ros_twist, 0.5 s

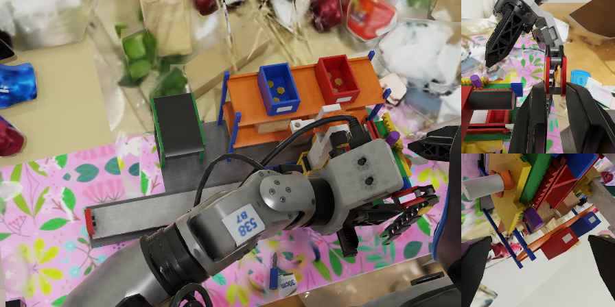R 242 -199 132, 54 63 -55, -32 76 56, 80. L 160 -89 191, -8 -93 -35, -100 8 2, 16. Camera 20 194 715, 40 -21 -89, -28 -95 10

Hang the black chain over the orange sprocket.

right_twist: {linear: {x: 0.008, y: 0.009, z: 0.008}, angular: {x: -0.05, y: -0.27, z: 0.30}}
right_gripper: {position: 0.081}
left_twist: {linear: {x: 0.011, y: 0.001, z: 0.059}, angular: {x: 0.04, y: -0.02, z: -0.01}}
left_gripper: {position: 0.000}
